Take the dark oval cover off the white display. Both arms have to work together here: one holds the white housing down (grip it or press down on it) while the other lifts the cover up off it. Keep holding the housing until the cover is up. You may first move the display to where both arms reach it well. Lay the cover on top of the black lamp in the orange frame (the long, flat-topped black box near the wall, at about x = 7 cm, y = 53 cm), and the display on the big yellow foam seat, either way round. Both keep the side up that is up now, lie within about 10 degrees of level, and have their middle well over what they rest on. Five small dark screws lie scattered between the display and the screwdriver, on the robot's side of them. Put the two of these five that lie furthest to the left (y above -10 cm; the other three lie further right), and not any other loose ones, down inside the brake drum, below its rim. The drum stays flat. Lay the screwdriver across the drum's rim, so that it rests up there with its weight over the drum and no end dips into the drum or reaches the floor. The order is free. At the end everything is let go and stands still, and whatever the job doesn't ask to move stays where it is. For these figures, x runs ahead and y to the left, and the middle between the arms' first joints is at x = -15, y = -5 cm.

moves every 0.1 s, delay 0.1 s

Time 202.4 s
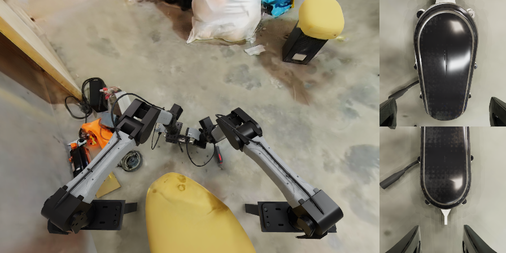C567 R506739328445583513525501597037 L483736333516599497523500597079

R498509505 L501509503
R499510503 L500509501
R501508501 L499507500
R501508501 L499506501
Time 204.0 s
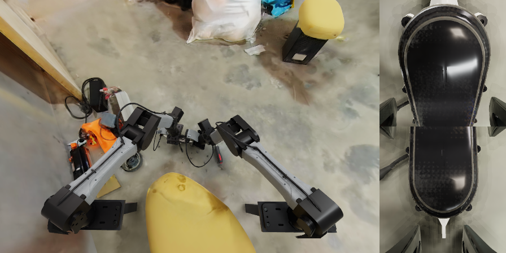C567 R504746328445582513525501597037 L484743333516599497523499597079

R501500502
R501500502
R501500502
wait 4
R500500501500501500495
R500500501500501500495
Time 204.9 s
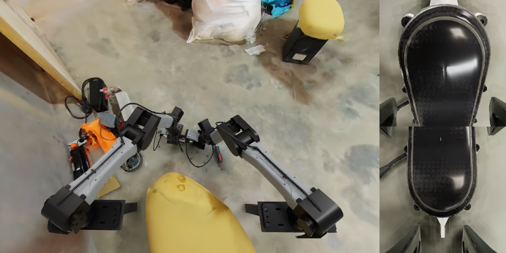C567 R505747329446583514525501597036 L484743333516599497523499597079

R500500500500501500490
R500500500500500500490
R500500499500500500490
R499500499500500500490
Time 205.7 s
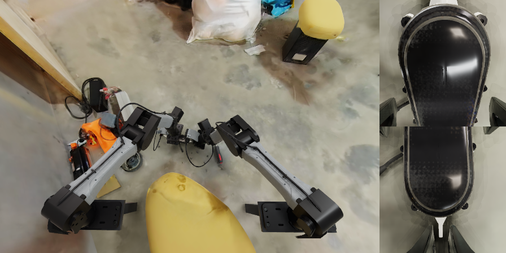C567 R505747329446583515526500596015 L484743333516599497523499597079

R499500498499499501495
R499500499500499501505 L500500500500501500495
L500500500500501500495
L500500500500501500490
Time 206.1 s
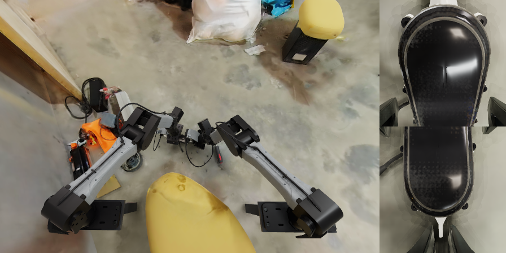C567 R505747329446583515526500596015 L484743333516599497523499597076

L500500500500500499490
L500500500500500500490
L500500500500500500490
L500500500500500500490
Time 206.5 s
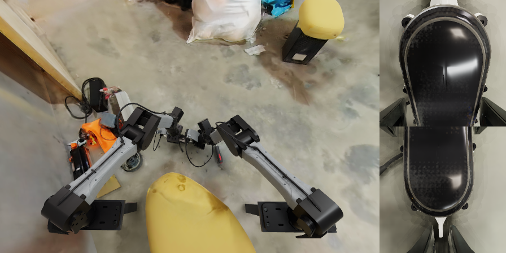C567 R505747329446583515526500596015 L484743333516599497523499597061

L500500500500500500490
L500500500500500499490
L500500500500501499490
L500500499500501499490
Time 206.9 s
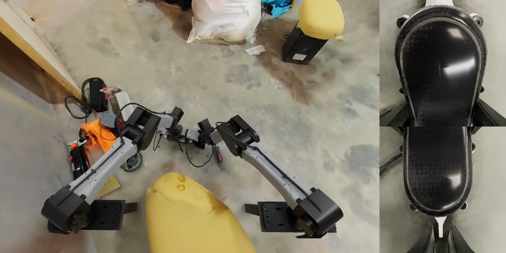C567 R505747329446583514526500597015 L484743334516599497523499597051

L500500499499500499495
L500500498499500500495
L501500499500501499495
L501499500500500499505
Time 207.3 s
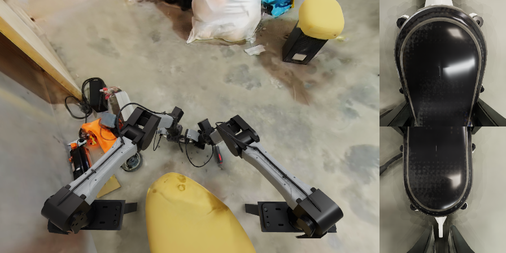C567 R504747329446583514525500597015 L484743334516599497523499597051

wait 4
L500500498
L500500498
L502495502
L504489506501500499500
L503479509
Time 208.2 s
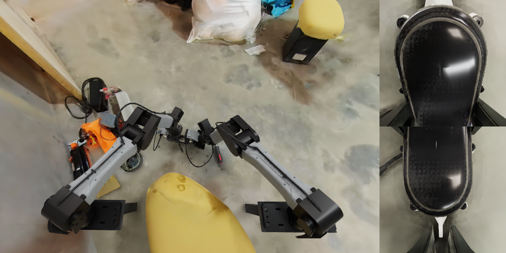C567 R504747329446583514525500597015 L483743333515599498523499597051

L502469511
R502500502 L496462511
R505500506501503497500 L491459512502501498500
R505500506501503497500 L479464519503501498500
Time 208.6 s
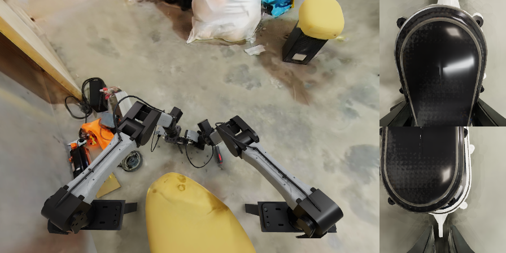C567 R503747327443582512523502597015 L481738329513599494523503597051

R505500506501503497500 L471469526504500497500
R505500506501503497500 L475476527504500497500
R504500506501503497500 L473478522504503497500
R504500505501503497500 L472477517504506497500
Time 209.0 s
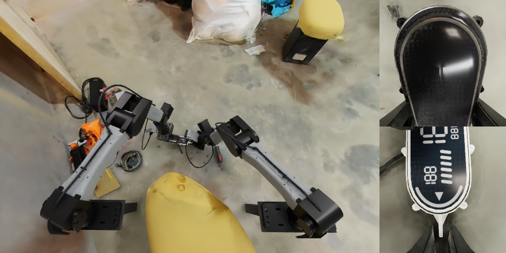C567 R503747327443582512524502597015 L470732331513599493522504597051

R504500505501502498500 L467475515505507497500
R504500505501502498500 L478478519506506496500
R504500505501502498500 L478478515506508497500
R503500504501502498500 L477478509506511497500
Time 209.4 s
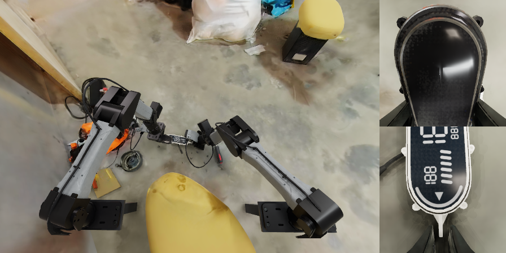C567 R503747327443582512524502597015 L459729329513599491526505596051

R503500504501502498500 L470477503505513497500
R503500504501502498500 L476481509505510497500
R503500504501502498500 L475481509505510497500
R503500504501501498500 L473480507506512497500
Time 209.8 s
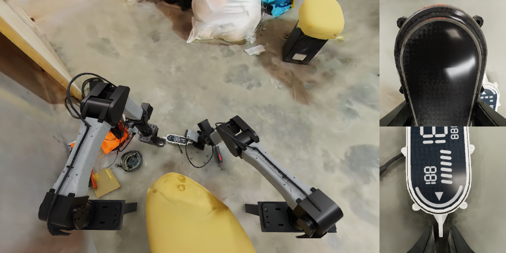C567 R503747327443582512524503597015 L449726325513599489534506594051

R503500504501501498500 L467478504506513498500
R503500504502501498500 L475481510506510498500
R502496506502501498500 L474482510506511498500
R500493508502501498500 L471482507506512498500
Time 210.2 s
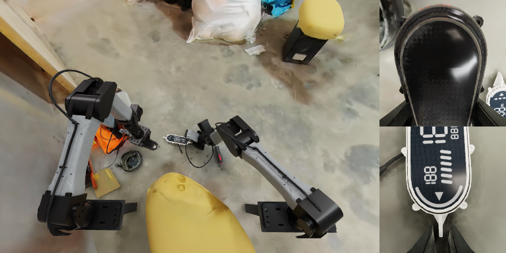C567 R503747327443582512524503597015 L440722320514598487543505590051

R499490510503501498500 L463480503506513499500
R499490511503501498500 L471483508506511499500
R500482512503501499500 L471484509507512500500
R499474514504501499500 L468483507507513500500
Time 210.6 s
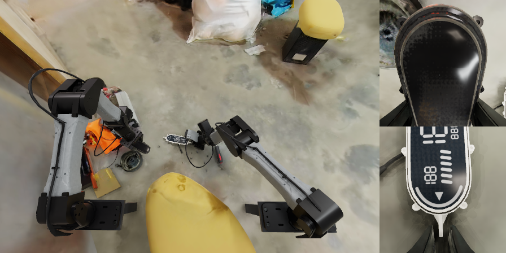C567 R504747327444582512525502597015 L431719316516598486551504586051

R497467515504501500500 L460482502506513500500
R492467518504500502500 L466485507506511501500
R493457517504499503500 L466485507506512502500
R496449512503499503500 L464485505506513502500
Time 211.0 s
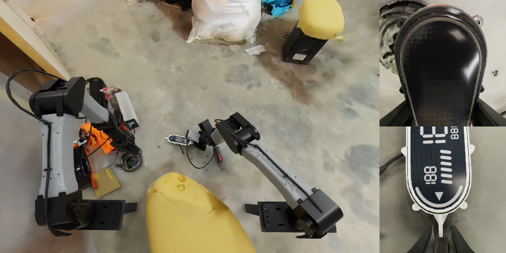C567 R506744326447584513526501597015 L421716311516598486559502581051

R499442509502499503500 L457484501505514502500
R497451514503499503500 L464487505505511502500
R496449513503497504500 L463488505505512502500
R497447506503496503500 L461489502504513502500
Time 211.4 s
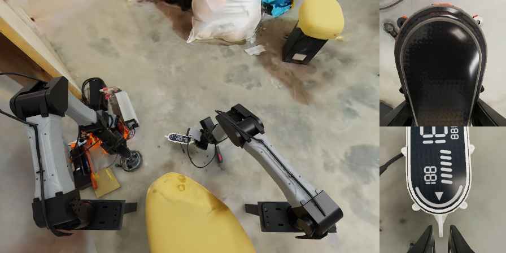C567 R508734325448585512527502596015 L411714308515598486566501575051

R498441501503495503500 L455488497504514502500
R493449507504495504500 L462490501504511503500
R490448508505494505500 L462491501503512503500
R490446502504493505500 L459492500503513503500
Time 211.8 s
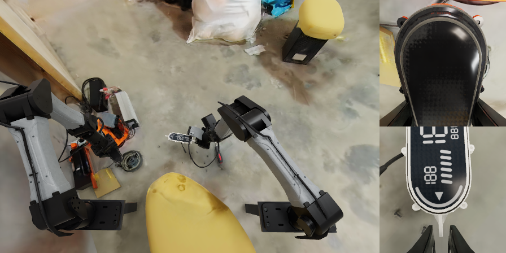C567 R509723323449586511525503597015 L401713304514598485573500569051

R491441496503492505500 L452493498503513504500
R488450500504493506500 L459494504504510504500
R487449500503492506500 L458495505503512505500
R488447494502491505500 L454497505503513505500
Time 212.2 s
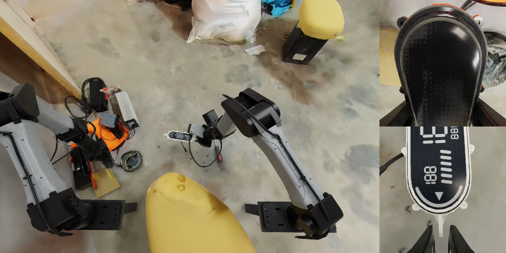C567 R510712321449585510523502597015 L392712298512598483579501562051

R488442489502490505500 L447499502503513505500
R486449495503491506500 L456500501502510504500
R484448494503491506500 L461503498501510504500
R487447489502490505500 L463505495500511503500
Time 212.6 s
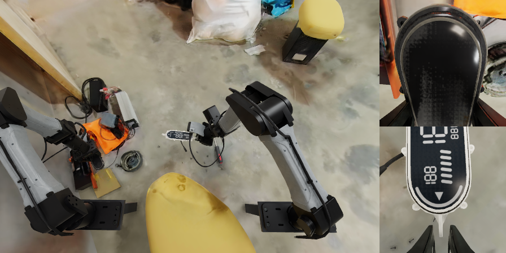C567 R510701319449585508518502598015 L379712297508598484584502555051

R488442484501490505500 L459507491500511503500
R486451491503491507500 L468508491499509503500
R486450492503491507500 L475511492498508502500
R489450486502491505500 L478513494498507501500
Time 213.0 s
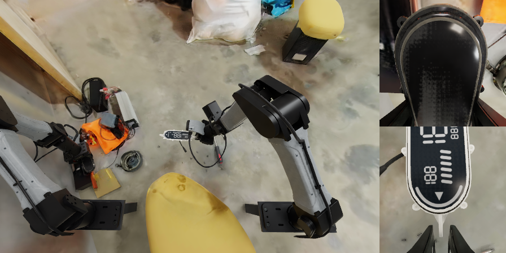C567 R509689316448585506513502599015 L370712295504599484588504548051

R490444482501490505500 L475515495499506501500
R487451490503491506500 L478511495499504502500
R487450491503491507500 L482514497499504502500
R490450485502491506500 L484517499500503501500
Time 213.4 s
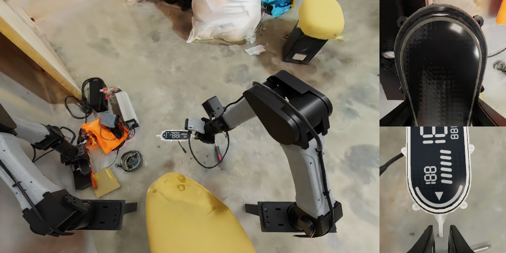C567 R508678313448585503509502600015 L364715293503598483590505544051

R491445480501490506500 L484521499
R489453486502491507500 L487516498
R489454485503490507500 L489514498
R492454478501490505500 L489513500
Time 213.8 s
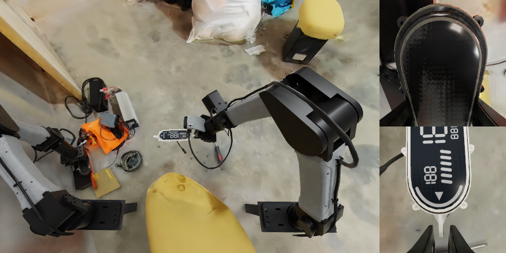C567 R507667310448585500504502600015 L361719293503598483591505542051

R493449472501488505500 L488514501
R490456481502490507500 L490512499
R491459478503490507500 L492509498
R495463468501489506500 L493506499
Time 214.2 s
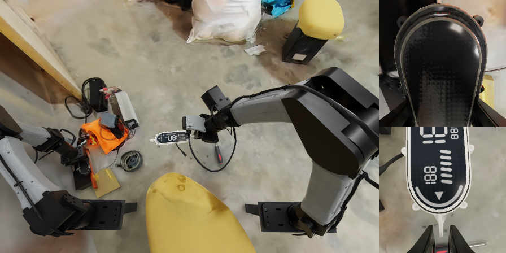C567 R507656306448585497497502600015 L360722293503599483591505542051

R497460459500487505500 L494505499
R495465470501489506500 L494505499
R495470468501488507500 L494505499
R499475460500488506500 L494505499
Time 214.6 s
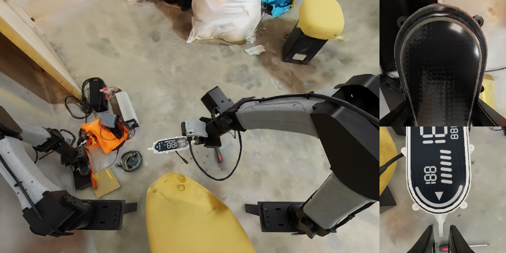C567 R507648297448585493489502599015 L360722293503599483591504541051

R501476449499486505500 L494505499
R498478462500488506500 L495505499
R498482463500489506500 L497503499
R502487457500489505500 L499502500
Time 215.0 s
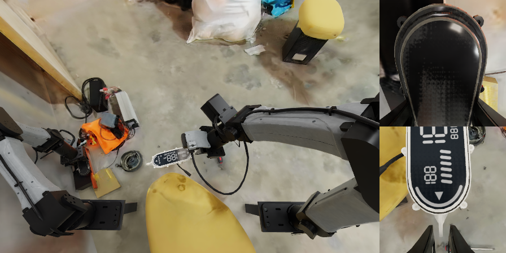C567 R507644287448585488480502598015 L359723293502598483591505542051

R504488447499487505500
R501488462500489506500
R500489465500490506500
R501491460500489506500
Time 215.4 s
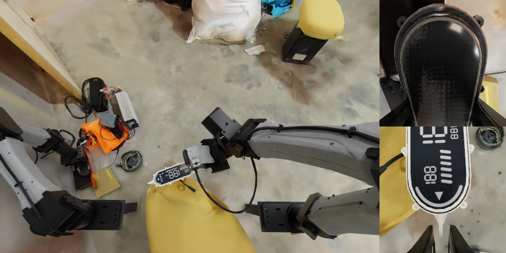C567 R509643275450585483472502596015 L359723293502598483591505542051

R503491450499488505500
R504491451499488505500
R503492458499490505500
R503493464498492504500
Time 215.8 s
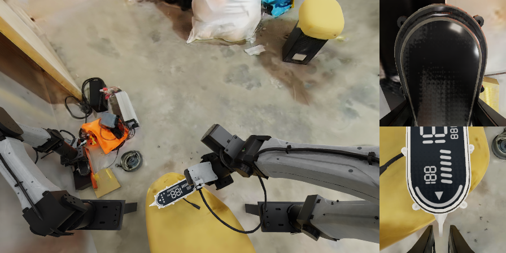C567 R510643262451584478460501592015 L358723293502598483591505542051

R503494474498495503500
R502498480498496503500
R502502484499497504500
R503504484498497503500
